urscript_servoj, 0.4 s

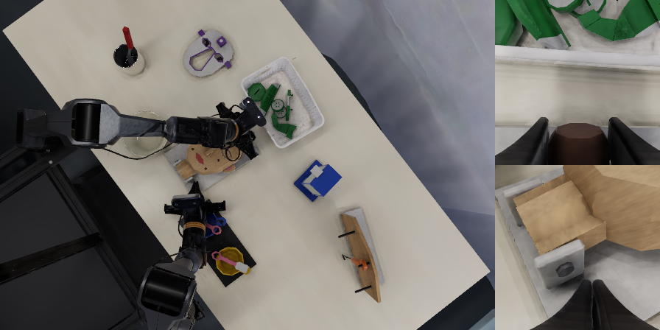R joints 38 114 -18 -21 -52 1, 229 -54 19, 42 65 -64, 84 -54 0, 0. L joints -35 133 -106 13 51 -43, 438 -11 68, 38 -2 -92, -6 -100 0, 34. Camera 348 -131 1175, 3 3 -100, 80 -60 0
servoj([0.6624, 1.9869, -0.3170, -0.3695, -0.9123, 0.0114]) # right
rq_move(255) # right
servoj([-0.6140, 2.3180, -1.8576, 0.2240, 0.8870, -0.7464]) # left
rq_move(168) # left

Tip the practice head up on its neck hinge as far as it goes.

servoj([0.6594, 2.0008, -0.3159, -0.3632, -0.8826, 0.0089]) # right
servoj([-0.6700, 2.1149, -1.7691, 0.2736, 0.9746, -0.7802]) # left
rq_move(195) # left
